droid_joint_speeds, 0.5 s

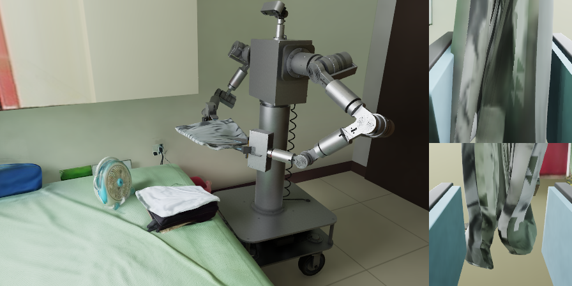R joints 117 -68 16 78 -12 33 -47, 316 -42 471, 14 99 5, 0 5 -100, 31. L joints -75 -27 145 -108 -21 -42 -89, 339 293 472, 50 -87 0, -4 -2 100, 27. Camera 855 1408 923, -33 -88 -34, -94 35 0

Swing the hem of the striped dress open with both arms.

[-0.01, -0.01, 0.00, 0.02, -0.01, -0.03, 0.00, 0.64, 0.00, 0.00, 0.00, 0.00, 0.00, 0.00, 0.00, 1.00]
